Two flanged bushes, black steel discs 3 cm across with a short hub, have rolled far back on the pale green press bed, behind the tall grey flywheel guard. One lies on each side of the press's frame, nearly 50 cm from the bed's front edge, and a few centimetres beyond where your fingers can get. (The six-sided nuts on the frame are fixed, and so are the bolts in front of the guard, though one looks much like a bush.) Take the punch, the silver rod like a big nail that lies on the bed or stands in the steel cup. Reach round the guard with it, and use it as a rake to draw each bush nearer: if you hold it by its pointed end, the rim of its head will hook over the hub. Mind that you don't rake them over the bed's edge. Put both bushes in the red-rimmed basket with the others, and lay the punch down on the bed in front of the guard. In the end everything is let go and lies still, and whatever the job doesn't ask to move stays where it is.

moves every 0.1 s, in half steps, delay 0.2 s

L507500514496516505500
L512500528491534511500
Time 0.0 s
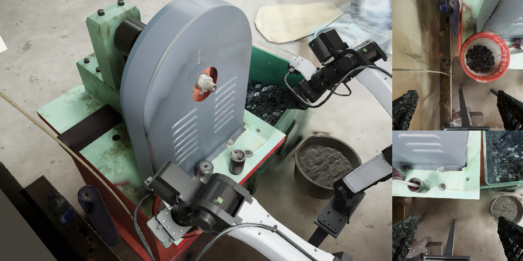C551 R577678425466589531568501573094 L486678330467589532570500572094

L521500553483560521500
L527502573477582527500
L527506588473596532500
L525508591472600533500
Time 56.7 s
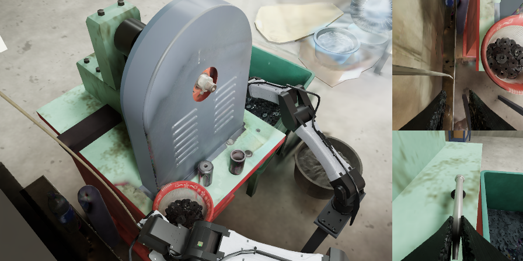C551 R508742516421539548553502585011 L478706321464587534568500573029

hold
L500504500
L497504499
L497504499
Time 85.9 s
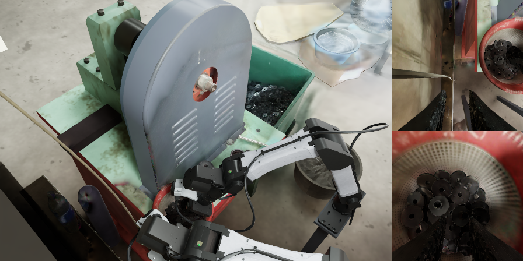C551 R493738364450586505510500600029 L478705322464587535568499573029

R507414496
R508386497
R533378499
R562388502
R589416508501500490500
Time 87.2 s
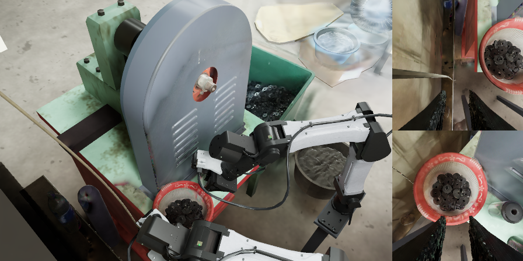C551 R508704364446584504510501600029 L478705322464587535568499573029

R514520503501500490500
R511518502502500492500
R507516500500500493500
R503512501
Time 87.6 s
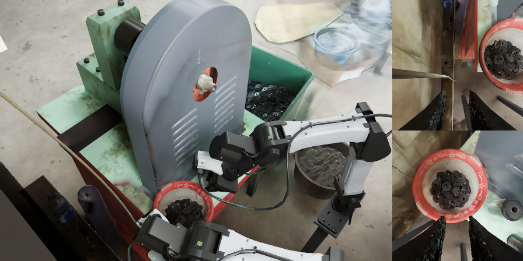C551 R509705364448585504510501600029 L478705322464587535568499573029

R501508502
R499508498
R497506499
R497506499
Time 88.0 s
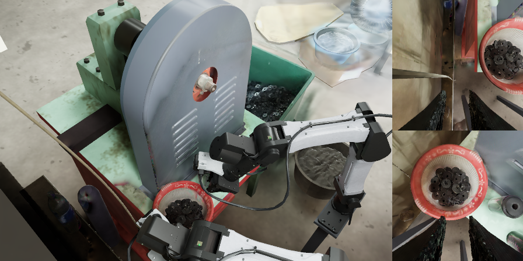C551 R510706365449586504510501600029 L478705322464587535568499573029

R497506499
R497506499
R497506499
R497506499
R497504499
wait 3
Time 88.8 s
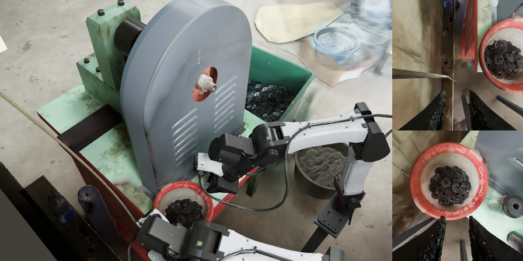C551 R510707365450587504510500600029 L478705322464587535568499573029

hold
hold
hold
hold
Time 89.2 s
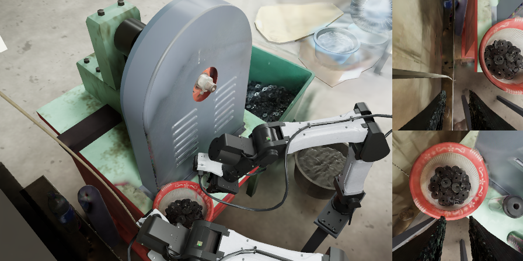C551 R510707365450587504510500600029 L478705322464587535568499573029

hold
hold
hold
hold
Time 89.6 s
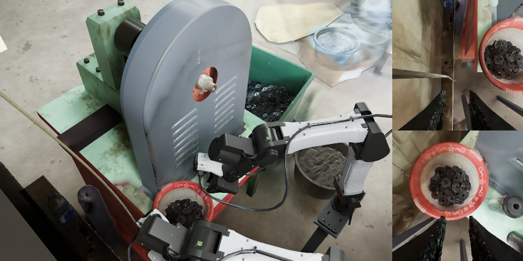C551 R510707365450587504510500600029 L478705322464587535568499573029

hold
hold
hold
hold
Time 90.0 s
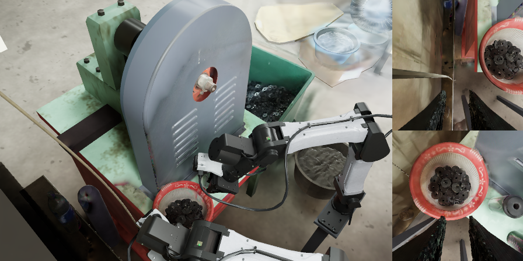C551 R510707365450587504510500600029 L478705322464587535568499573029

done
